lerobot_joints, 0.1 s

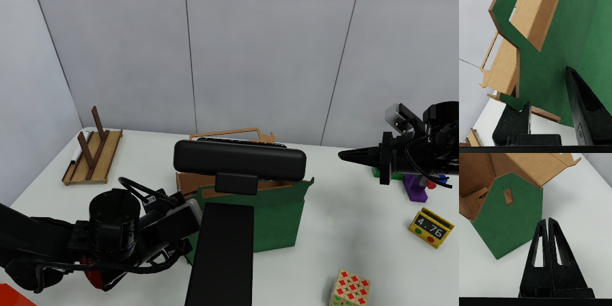R joints -5 101 -76 30 70 -55, 343 -212 203, 29 91 -29, 95 -30 0, 0. L joints -77 76 -29 -34 44 36, 192 71 185, 84 -49 -24, -50 -53 -69, 29. Camera -154 -37 593, 77 10 -63, 13 -99 0
{"right_j1.pos": -5.2, "right_j2.pos": 100.5, "right_j3.pos": -76.3, "right_j4.pos": 30.3, "right_j5.pos": 70.2, "right_j6.pos": -54.5, "right_grip.pos": 0, "left_j1.pos": -76.9, "left_j2.pos": 76.3, "left_j3.pos": -29.2, "left_j4.pos": -33.7, "left_j5.pos": 44.3, "left_j6.pos": 36.2, "left_grip.pos": 31}

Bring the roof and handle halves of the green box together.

{"right_j1.pos": -5.4, "right_j2.pos": 100.6, "right_j3.pos": -76.8, "right_j4.pos": 31.7, "right_j5.pos": 70.4, "right_j6.pos": -55.6, "right_grip.pos": 0, "left_j1.pos": -78.5, "left_j2.pos": 78.6, "left_j3.pos": -26.0, "left_j4.pos": -39.4, "left_j5.pos": 52.7, "left_j6.pos": 43.6, "left_grip.pos": 32}
